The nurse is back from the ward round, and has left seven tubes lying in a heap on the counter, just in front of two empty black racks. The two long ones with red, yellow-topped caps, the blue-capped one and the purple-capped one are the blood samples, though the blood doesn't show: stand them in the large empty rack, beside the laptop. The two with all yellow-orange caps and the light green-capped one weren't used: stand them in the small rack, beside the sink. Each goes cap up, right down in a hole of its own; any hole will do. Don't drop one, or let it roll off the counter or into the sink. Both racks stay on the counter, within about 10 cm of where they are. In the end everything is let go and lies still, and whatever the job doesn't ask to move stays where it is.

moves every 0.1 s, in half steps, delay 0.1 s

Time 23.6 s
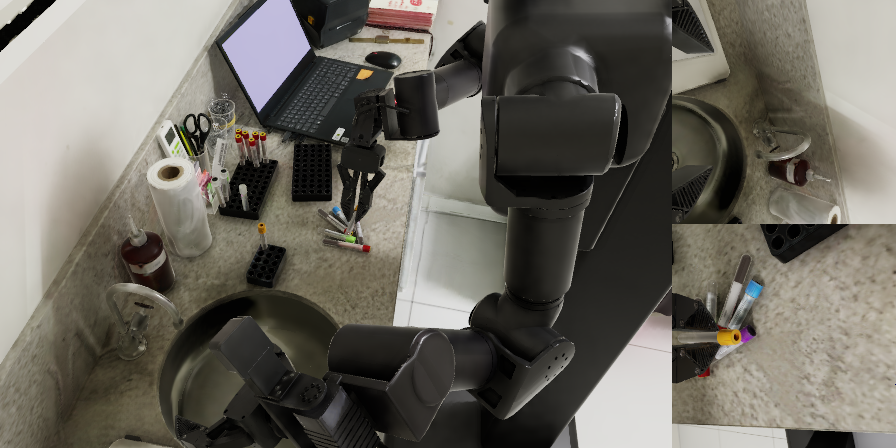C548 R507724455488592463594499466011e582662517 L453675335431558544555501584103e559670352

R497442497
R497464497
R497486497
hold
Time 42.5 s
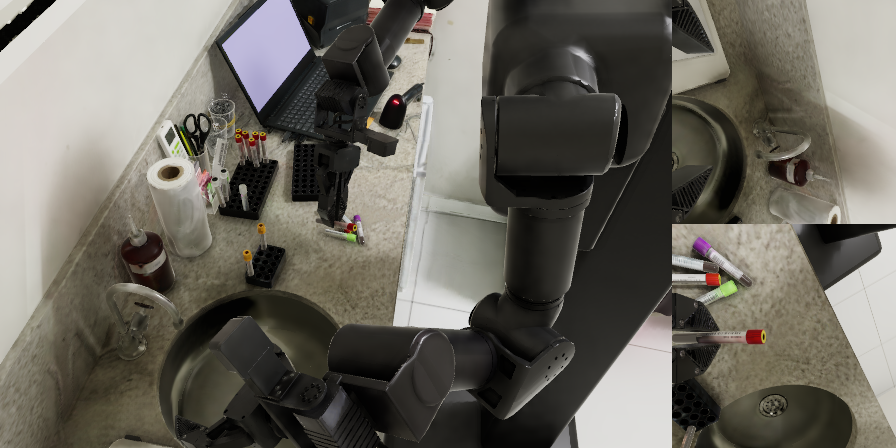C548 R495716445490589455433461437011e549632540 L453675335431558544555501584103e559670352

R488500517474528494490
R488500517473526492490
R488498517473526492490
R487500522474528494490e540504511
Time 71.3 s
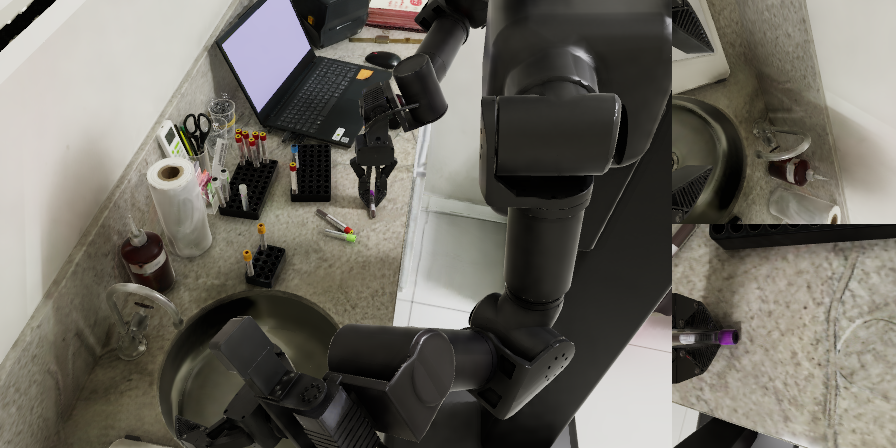C548 R519733475501599485600500505011e570643539 L453675335431558544555501584103e559670352

R501490498500500500489
R501480498
R498462500
R499450502
R496442501
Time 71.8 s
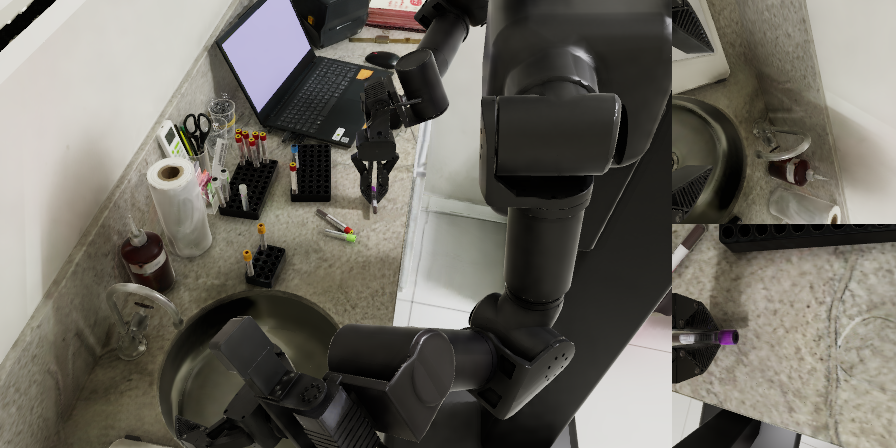C548 R519728475501599485600500505011e570642540 L453675335431558544555501584103e559670352

R496442501
R496464499
R496486499
hold
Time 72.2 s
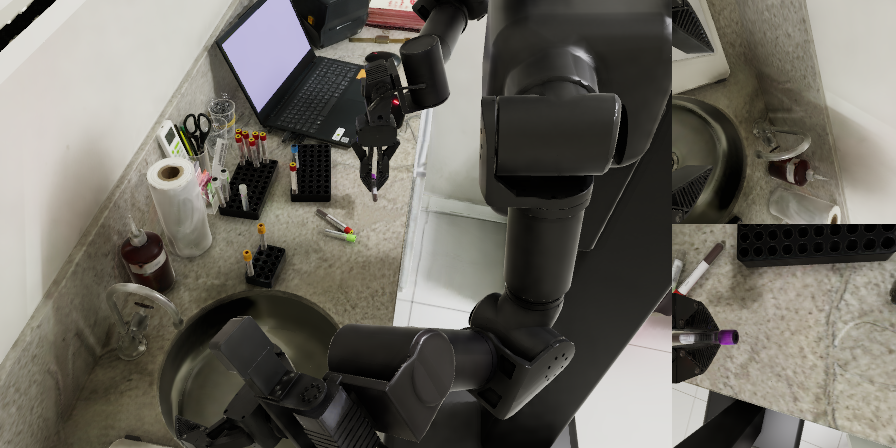C548 R519719475501599485600500505011e569639542 L453675335431558544555501584103e559670352

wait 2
R489498507504492509490
R480498513509486519490
R478496518514482523490
R478496518516480525490
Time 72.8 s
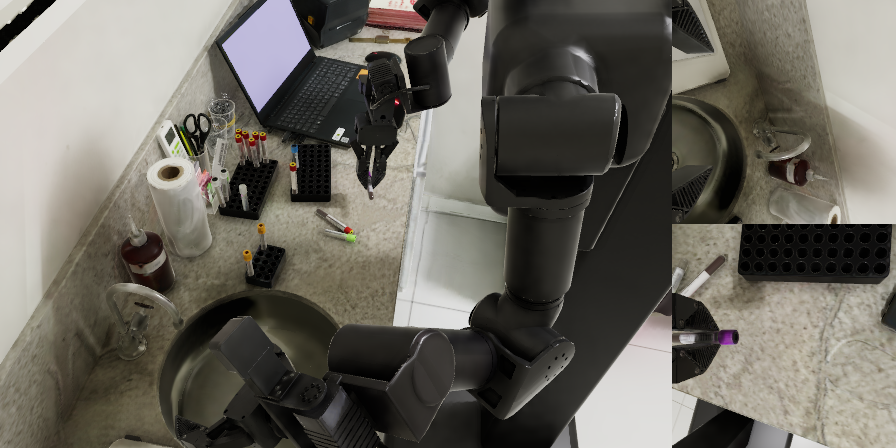C548 R515718477492599489599509512011e569638543 L453675335431558544555501584103e559670352

R477496516516480525490
R476496518518480524490
R474494519520480522490
R474496521522482522490
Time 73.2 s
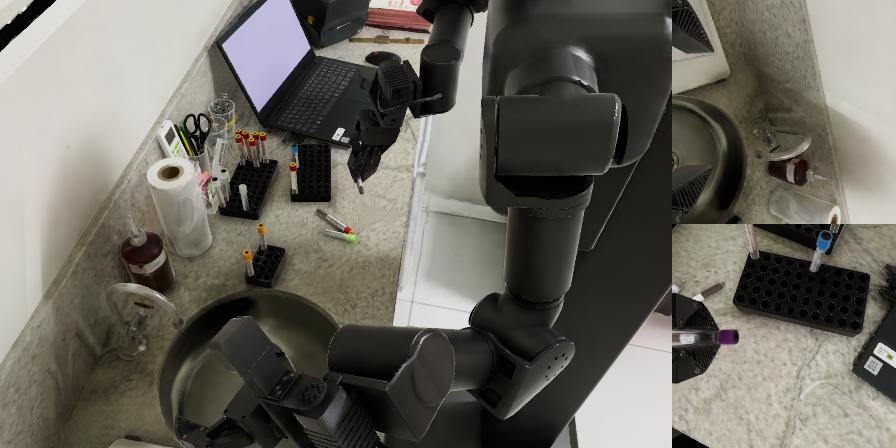C548 R510717480476597498594524526011e569637544 L453675335431558544555501584103e559670352

R472494521522482524490
R474496519522482522490
R472496521524482521490
R472496519525484521490
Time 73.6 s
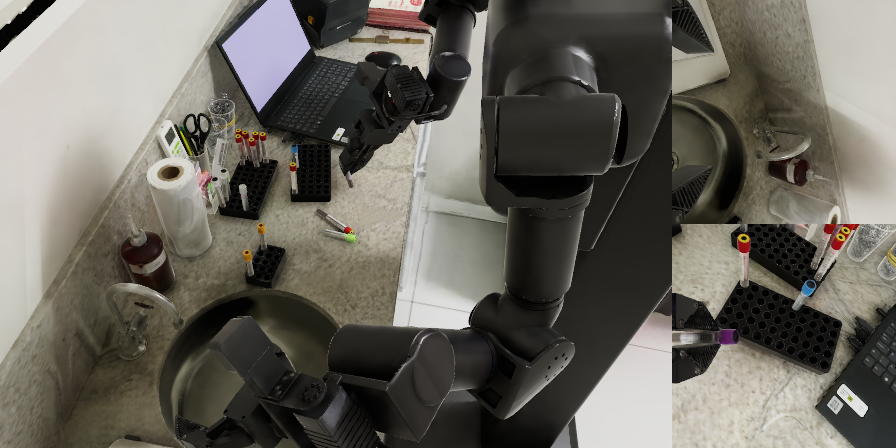C548 R502714484457590509582535544011e569637543 L453675335431558544555501584103e559670352

R473496517525484519490
R471496517525484519490
R470494520525486521490
R469496518527486520490
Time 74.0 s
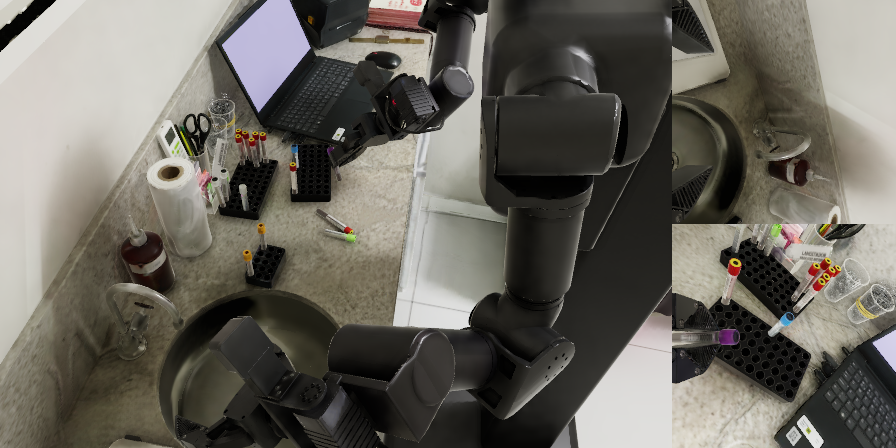C548 R496712488441579519571538560011e569639542 L453675335431558544555501584103e559670352

R473500515527486520490
R473500515527486518490e512518489
R475504514528486516490e514518489
R473502515529488518490
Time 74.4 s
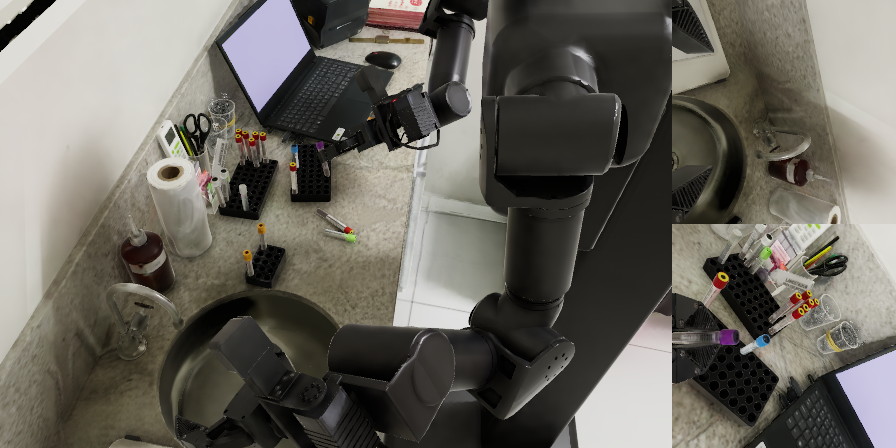C548 R489710491428564526558535574011e569641540 L453675335431558544555501584103e559670352

R474504512531488517490
R476506510531488517490
R478508509530486515490
R480510509530488513490e513520485
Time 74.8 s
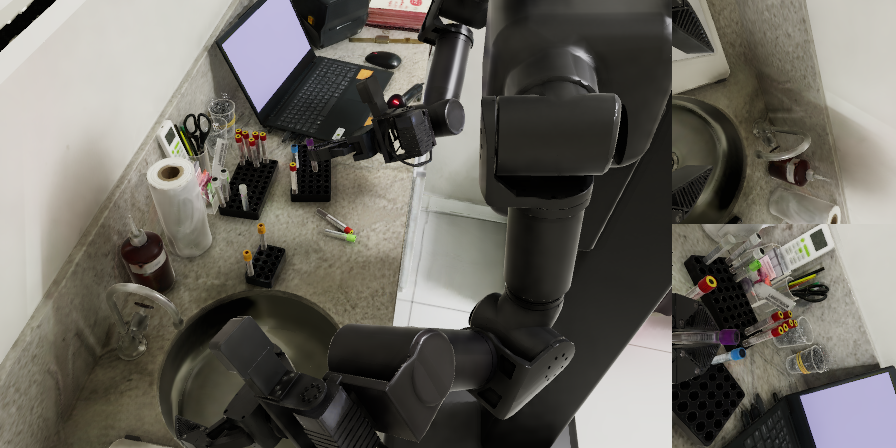C548 R483710493418547531546525585011e569645538 L453675335431558544555501584103e559670352

R487508505520494507490e518518488
R491512506515496505490
R489508505518494508490
R487508505518494508490
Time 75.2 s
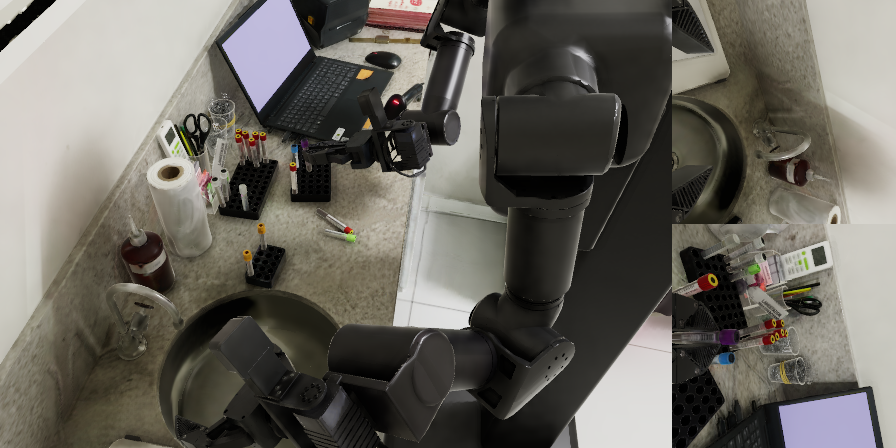C548 R480711494413537532540514591011e570648535 L453675335431558544555501584103e559670352

R492508502513496503490
R494508501513496503490e514514489
R490506500516496506490e517516486
R493512504515498505490
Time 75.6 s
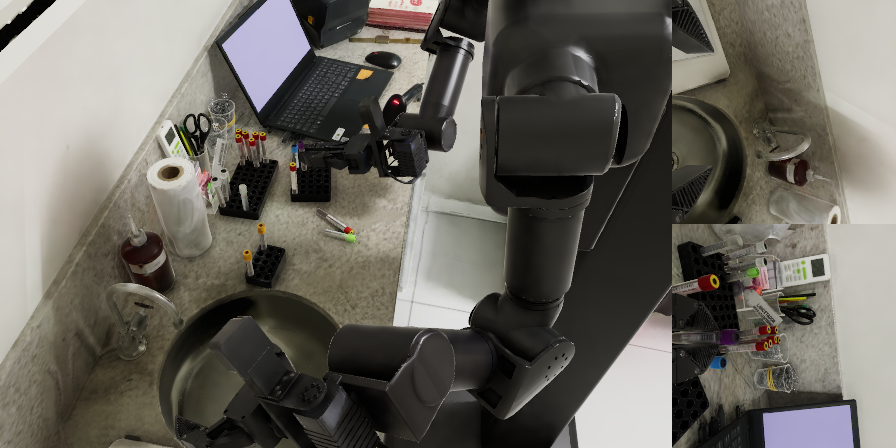C548 R478711494410529532535506593011e570650533 L453675335431558544555501584103e559670352

R495510503513498503490
R497504503506498501490
hold
hold
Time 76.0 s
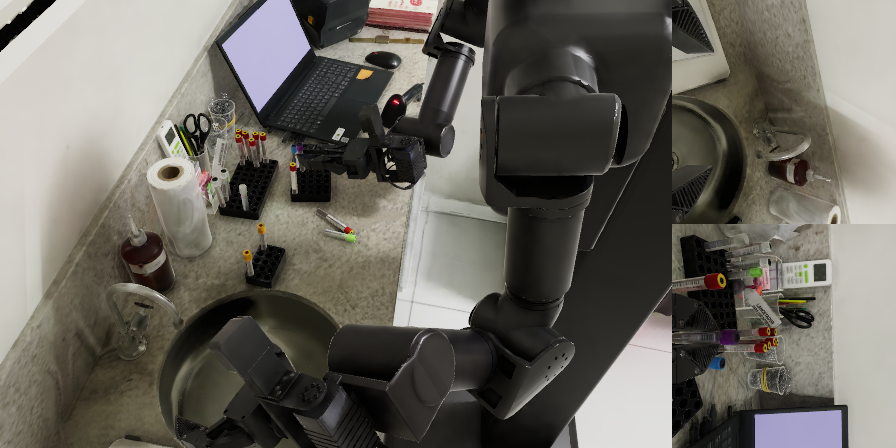C548 R477713494409525533534500594011e571652531 L453675335431558544555501584103e559670352

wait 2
R500506500
R502510500500500502490
R502512501
R502514500500500502490
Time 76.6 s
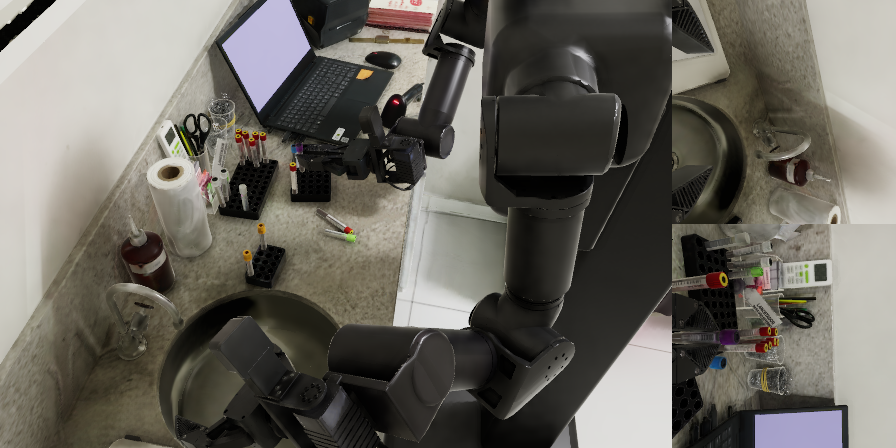C548 R477714495409525533534500594011e571652531 L453675335431558544555501584103e559670352

R502514500e517516484
R502514500500500502490e521516483
R505512503
R502512501
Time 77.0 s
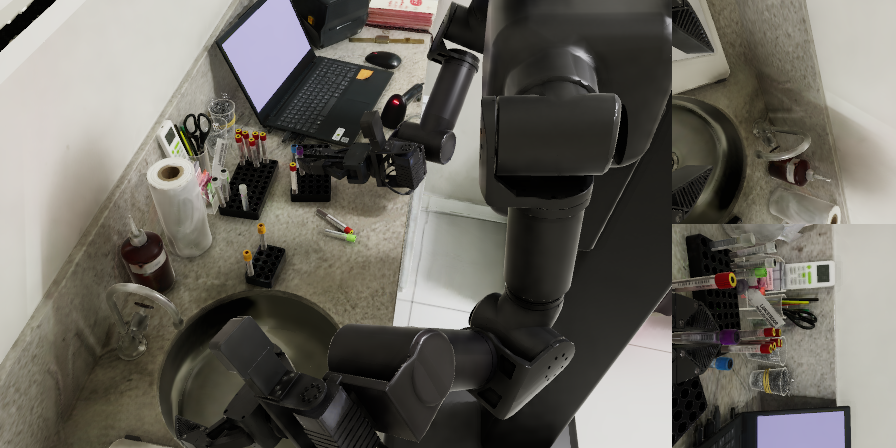C548 R477716494408523533534500594011e573654528 L453675335431558544555501584103e559670352

R500510500
R502512500
R502514500
R500514500
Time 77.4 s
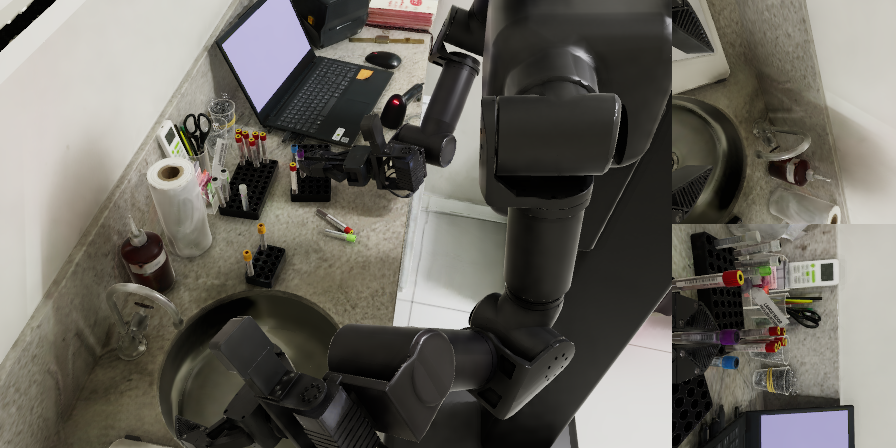C548 R477718495408523533534500594011e574656527 L453675335431558544555501584103e559670352

R500514500e513512487
R500512500e515512486
R503516503
R502516501
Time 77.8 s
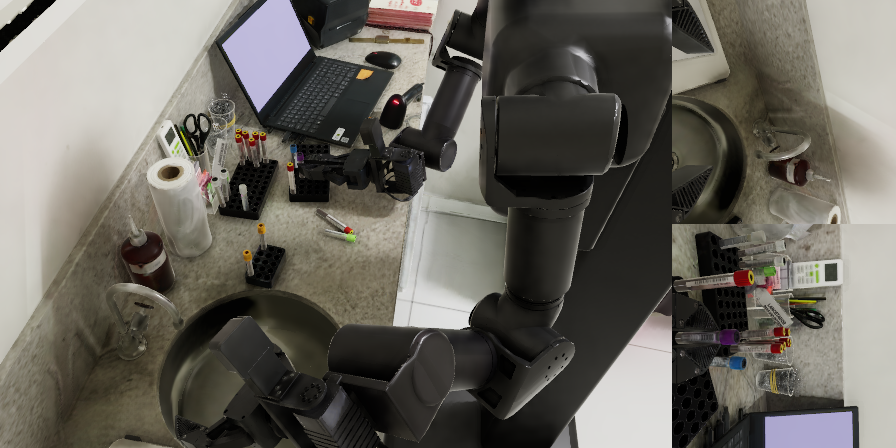C548 R477720494408523533534500594011e575657525 L453675335431558544555501584103e559670352

R502514500
R502508500
hold
hold
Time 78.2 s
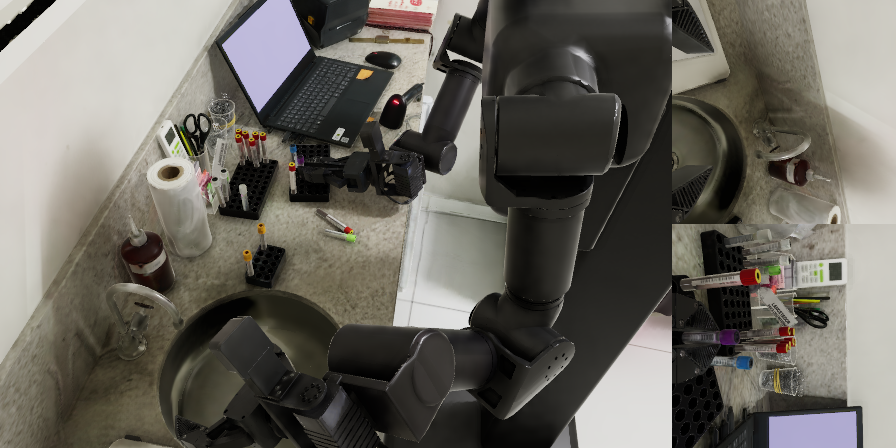C548 R477722494408523533534500594011e575658524 L453675335431558544555501584103e559670352

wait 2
R500502500500502500514
R502502500500502500513
R502502500500500500511
R502500501
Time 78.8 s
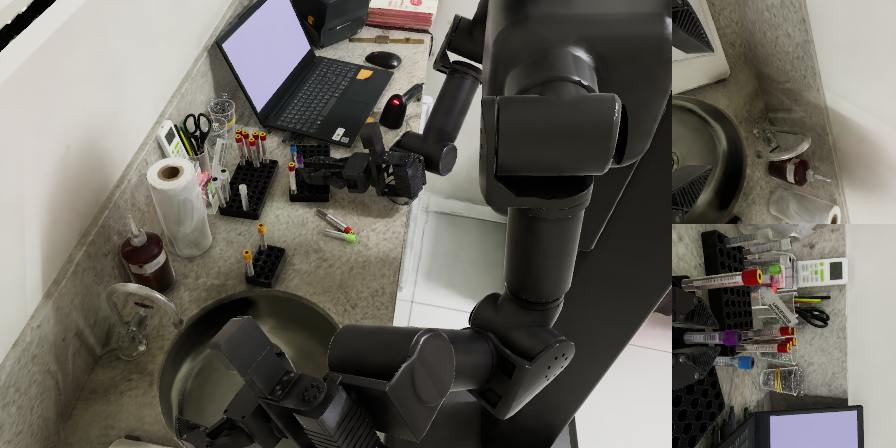C548 R477722494409523533534500594020e575658523 L453675335431558544555501584103e559670352

R512498497
R523496492
R536490485
R543484482
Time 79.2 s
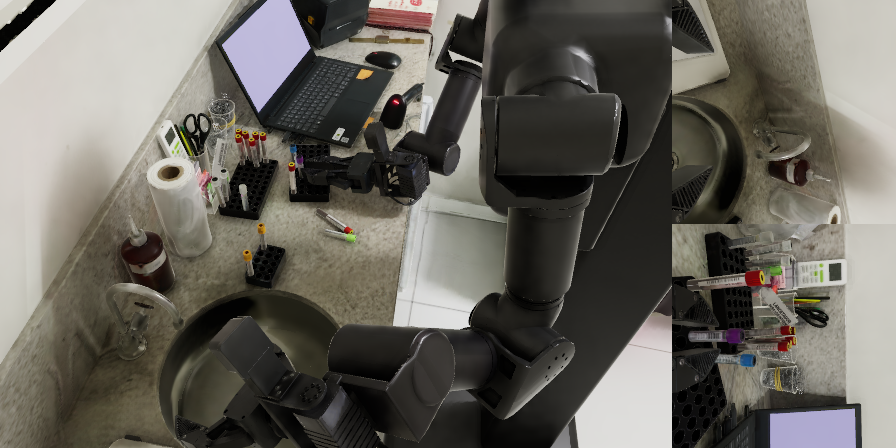C548 R480722494408523533534500594023e577658524 L453675335431558544555501584103e559670352

R539484482510492500500
R533486484523486501500e532490513
R530486487529482501500e532488515
R532486486529480501500
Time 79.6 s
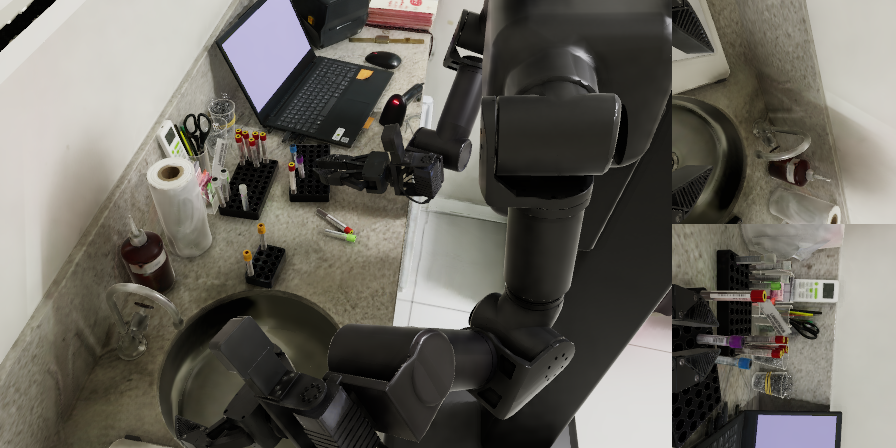C548 R487718490406518529527490596023e581656527 L453675335431558544555501584103e559670352

R525484484532478503500
R522486480532478503500
R517486477529476501500
R515488478529476501500e514478523
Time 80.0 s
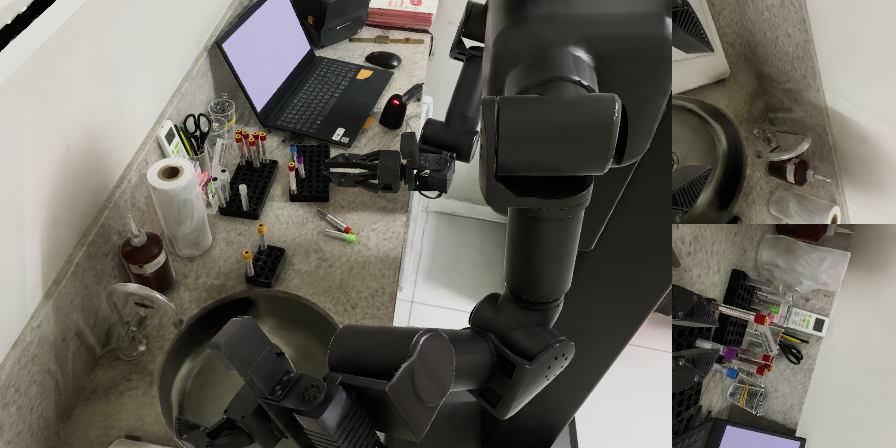C548 R492715486402512516512468594023e584652531 L453675335431558544555501584103e559670352

R511488477529474499500e513476521
R509492477528476497500
R505490478528474497500
R504492474528472497500
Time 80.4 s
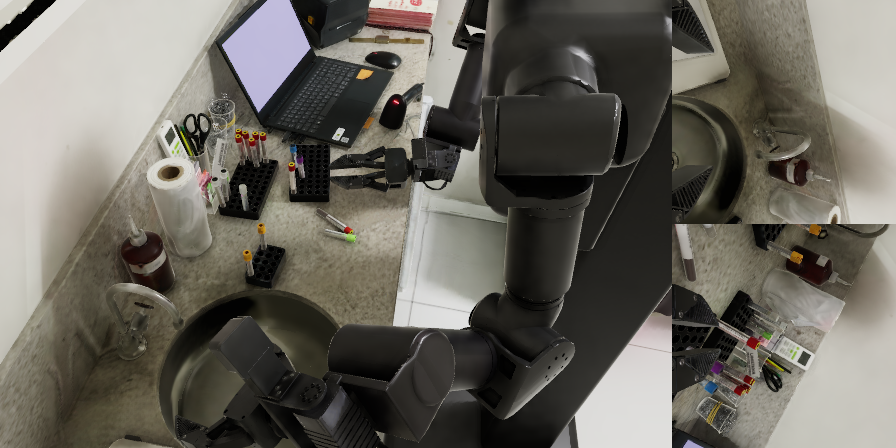C548 R494714482401511502497451587023e585648535 L453675335431558544555501584103e559670352

R501492477528474495500
R498494476527474493500
R496492476525472494500
R497494480525472492500
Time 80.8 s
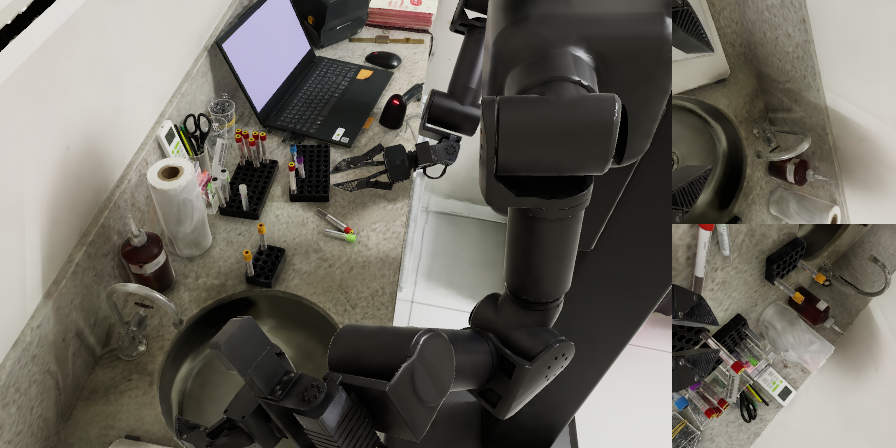C548 R495714476403517485478435573023e584642541 L453675335431558544555501584103e559670352

R496494482526474490500
R493494481524474490500
R493494481524474490500
R494494483526474488500
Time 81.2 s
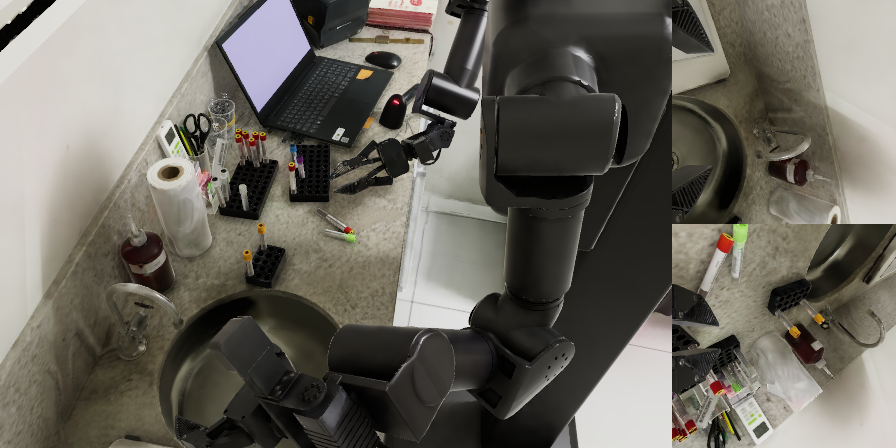C548 R495715472410530469457425550023e582634546 L453675335431558544555501584103e559670352

R492492483525476486500
R490492486524476488500
R492492485524476488500
R493496489525476486500
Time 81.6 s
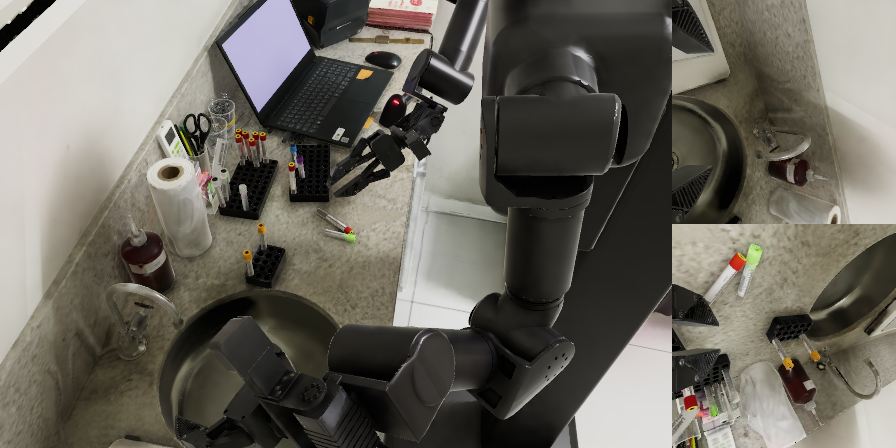C548 R495715469420545461443423530023e581628549 L453675335431558544555501584103e559670352

R491492488525478486500
R489492488526478488500e490496502
R492492485525478486500e487502499
R491494488525480486500
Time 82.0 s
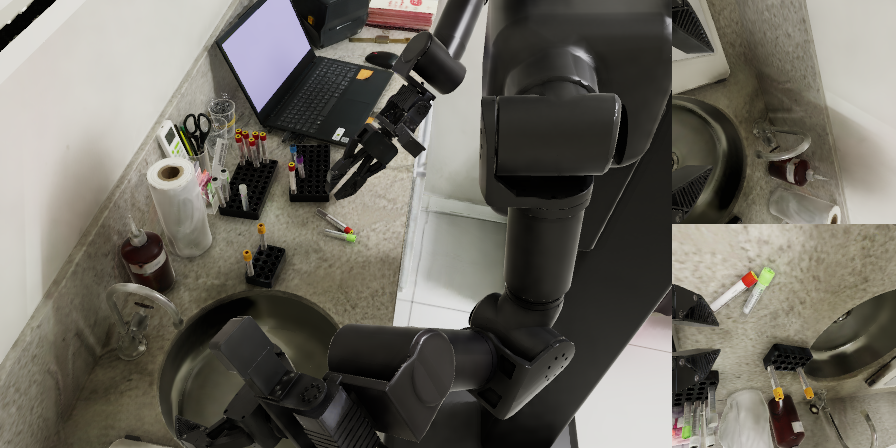C548 R495717467435565459429429500023e578625550 L453675335431558544555501584103e559670352

R490492486526478488500
R489492486525478486500
R490494486525480486500
R489492486526480488500
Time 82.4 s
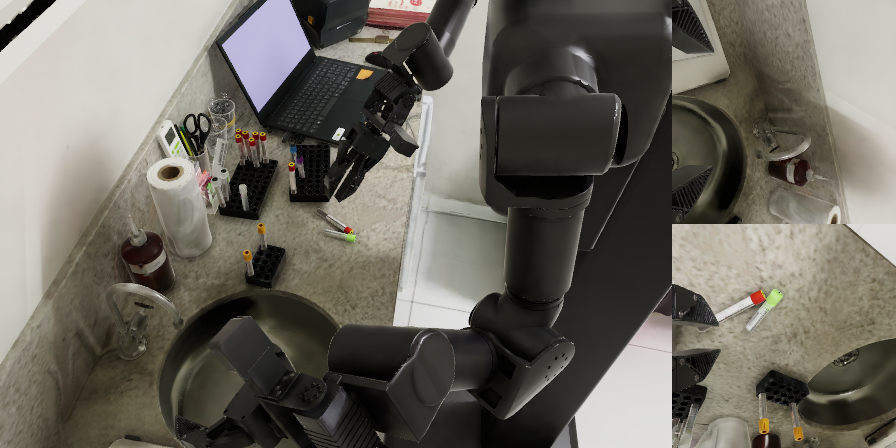C548 R495717466451580465423442476023e573627549 L453675335431558544555501584103e559670352

R493494487527480485500
R491494488527480485500
R489494488528480487500
R489496490528480487500
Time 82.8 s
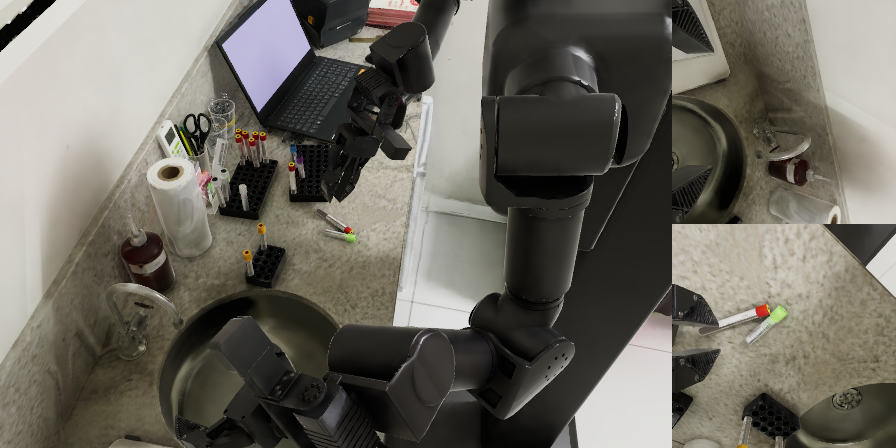C548 R495718465466591477421459454023e563631546 L453675335431558544555501584103e559670352

R491496490528480487500
R490498492530480487500
R492498492530480487500
R492496492530480487500e440518457
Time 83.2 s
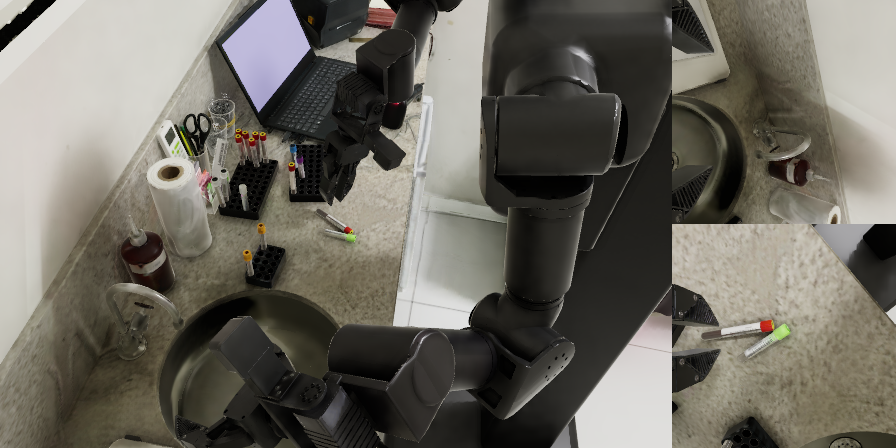C548 R496718464479598494425480437023e551634540 L453675335431558544555501584103e559670352

R492498494528482489500e444516456
R492498492526484490500
R493504496515490494500
R490508494
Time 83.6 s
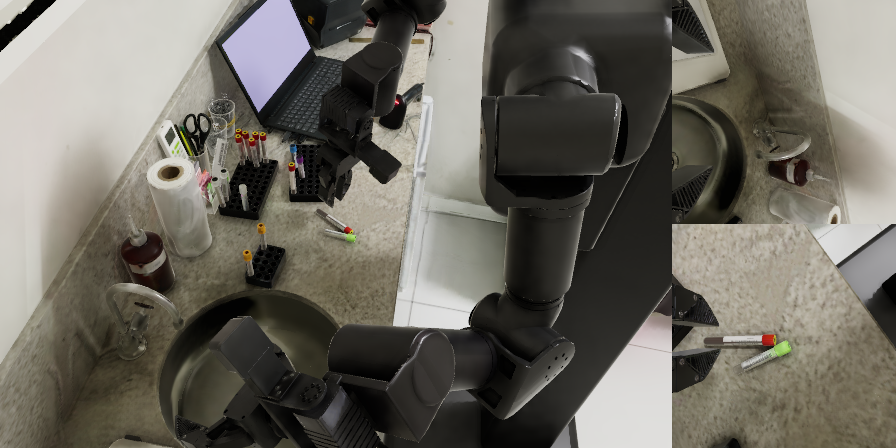C548 R495718464488599511432500427023e540636532 L453675335431558544555501584103e559670352

R496512499
R499512496
R501510498
R501506498
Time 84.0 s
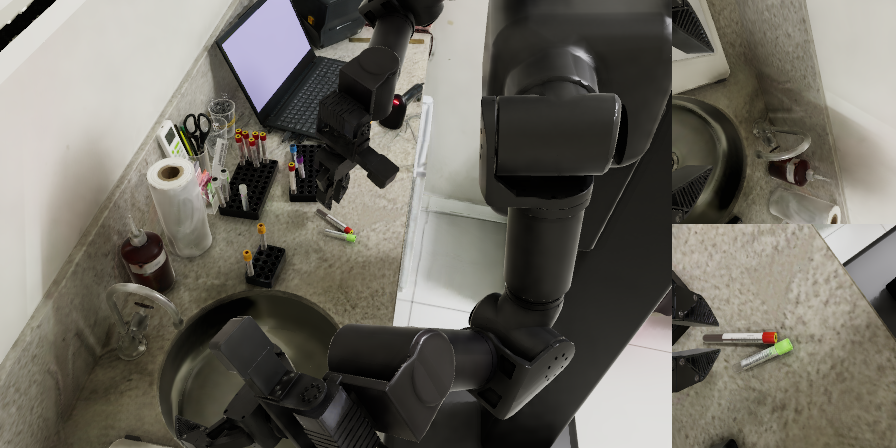C548 R495720464488599512432501426023e539637531 L453675335431558544555501584103e559670352

Re494494499
Re492494500
R495498497
R497498497
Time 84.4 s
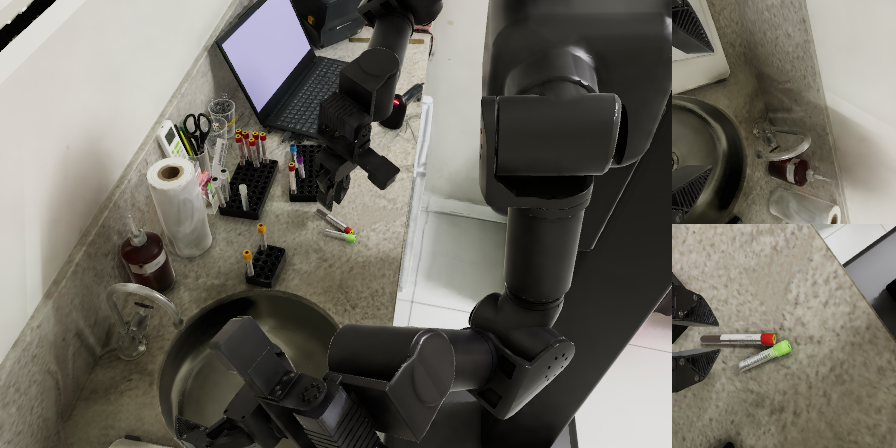C548 R495721464488599512433501426023e539636531 L453675335431558544555501584103e559670352

hold
hold
hold
hold
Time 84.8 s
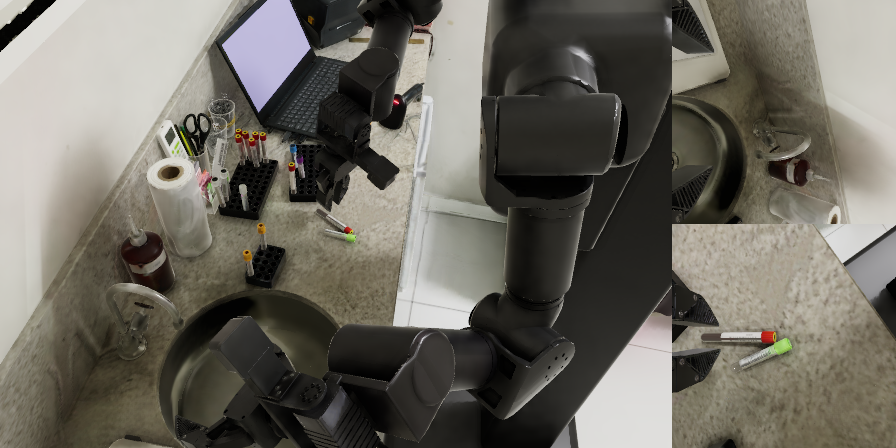C548 R495720463488599512433500426023e538636531 L453675335431558544555501584103e559670352

hold
R502512500
R501524498498502500500
R502534501
R504538501
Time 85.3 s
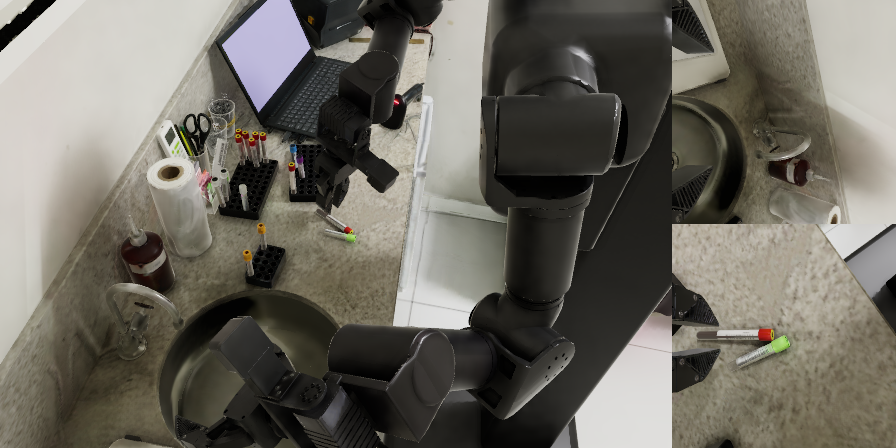C548 R494723463487599511432499426023e539637530 L453675335431558544555501584103e559670352

R503536503
R501536504
R499528506
R503522503
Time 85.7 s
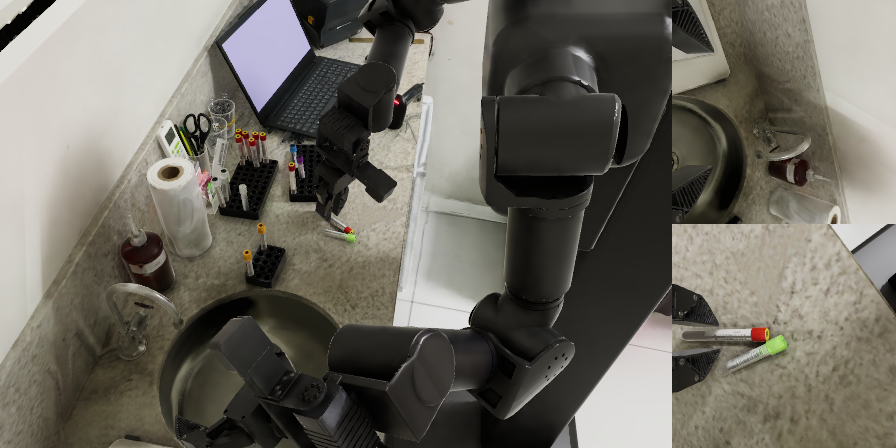C548 R494729463487599511432499427023e539639529 L453675335431558544555501584103e559670352

R502516501
R502512501
R502506501500500498496
R502504501
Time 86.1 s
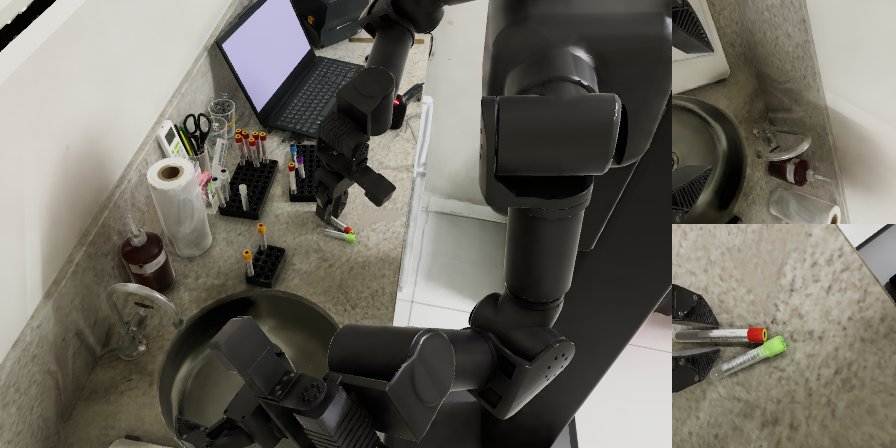C548 R494732463487599511432499427023e539640528 L453675335431558544555501584103e559670352

R500502502500500500477
R499502502500500500479
R500500502500500500487
R500500502500500500489
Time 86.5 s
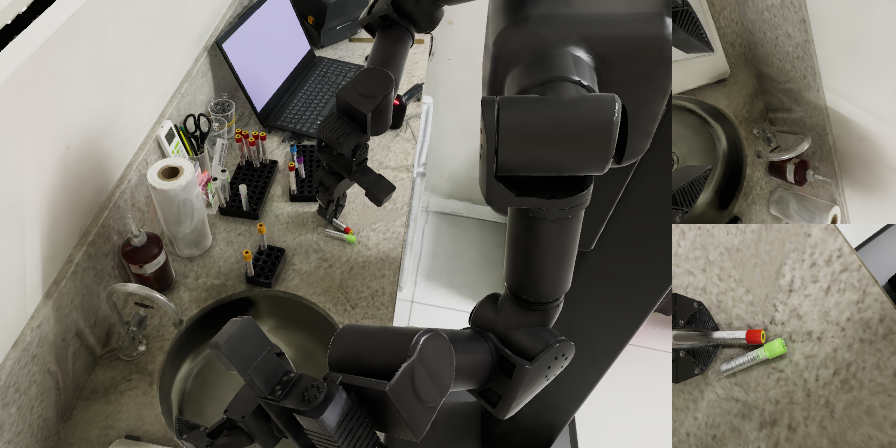C548 R494732463488599510432499426011e539640528 L453675335431558544555501584103e559670352

R500490502500500500489
R500480502500500500489
R500462500
R498448499
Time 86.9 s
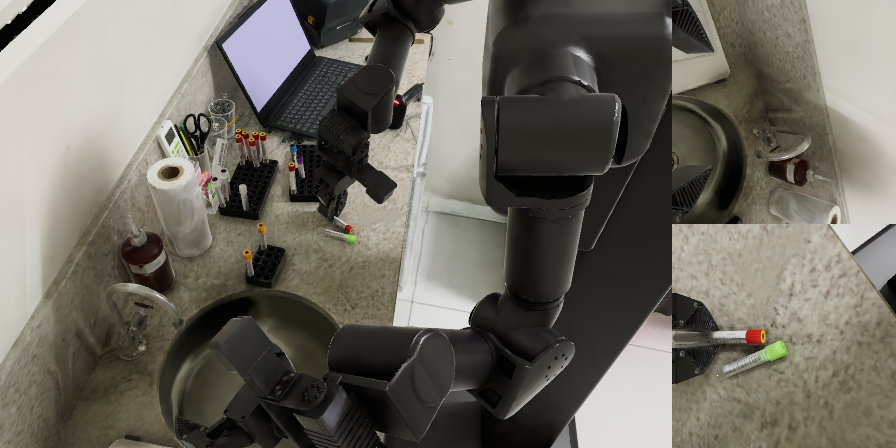C548 R495730464488599511432500426011e539639529 L453675335431558544555501584103e559670352

R496440499
R494440499
R494462499
R496484499
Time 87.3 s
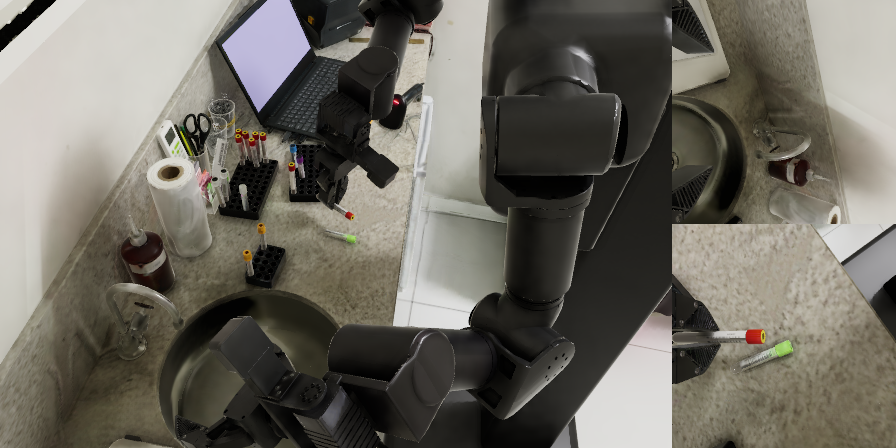C548 R495721464488599511432500427011e539636531 L453675335431558544555501584103e559670352

hold
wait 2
R496498501490508500490
R494496499480516501490
R494496501472522503490
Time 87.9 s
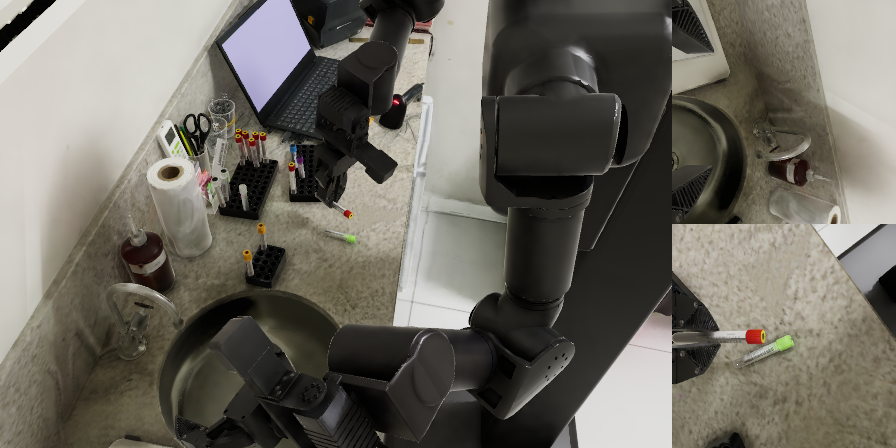C548 R494719463488599508431497428011e540635532 L453675335431558544555501584103e559670352

R496498499470522503490
R497498505470524503490
R497496503468524504490
R497496505470524503490
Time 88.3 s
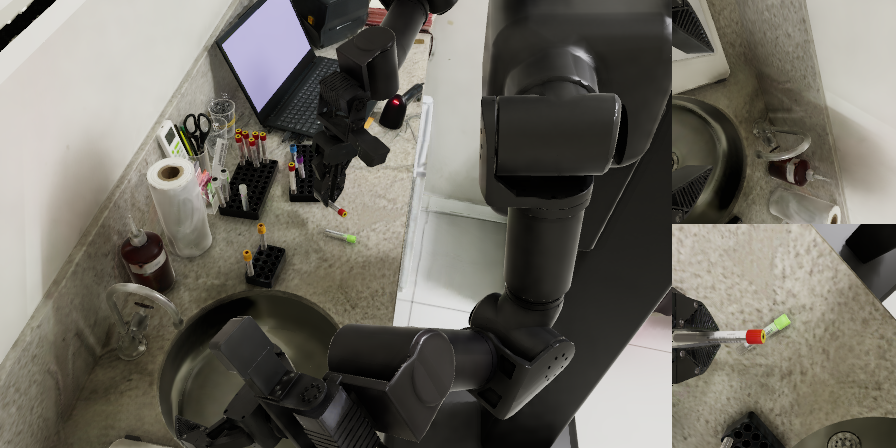C548 R492718463485598486420479444011e550634540 L453675335431558544555501584103e559670352

R497496505470522503490
R497496503470522503490
R496498507470524503490
R497498505470524503490
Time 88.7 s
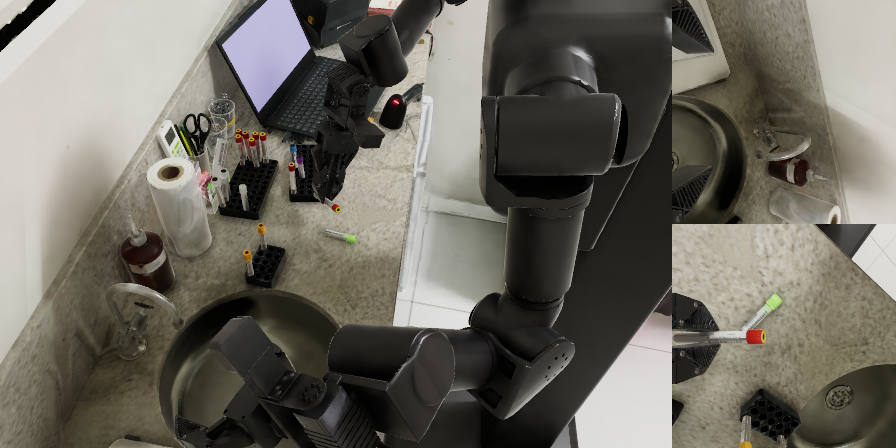C548 R491716463478592467413467465011e560631545 L453675335431558544555501584103e559670352

R496500509472524503490
R496500509472524503490
R496498511472524505490
R496500511472526505490
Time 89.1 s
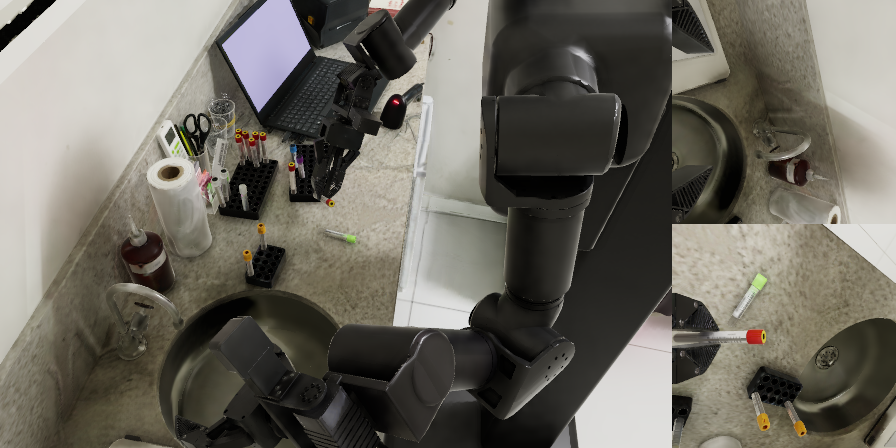C548 R490715463470583454410459485011e567629548 L453675335431558544555501584103e559670352

R498500511472526503490
R498500511472524503490
R497500513472526503490
R497502513472526503490
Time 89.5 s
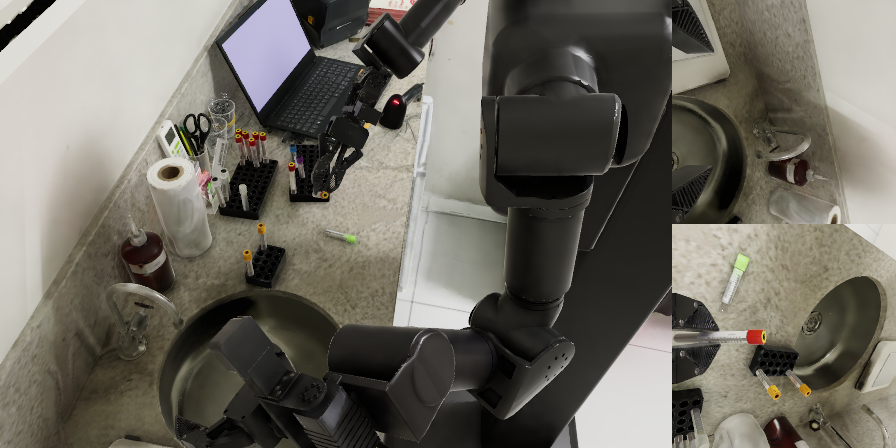C548 R488713464456569442412456515011e574626550 L453675335431558544555501584103e559670352

R499502513474526502490
R499502515474526502490
R499500513472526503490
R499502515474528502490e527518492
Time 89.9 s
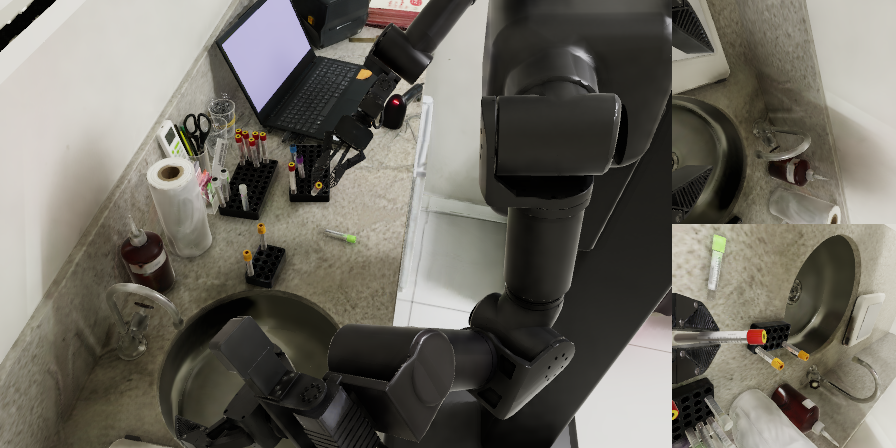C548 R486712466443555439418459540011e578627550 L453675335431558544555501584103e559670352

R499502515474528502490e526522490
R499500513471528501490
R497504515473528500490
R497502515473528500490
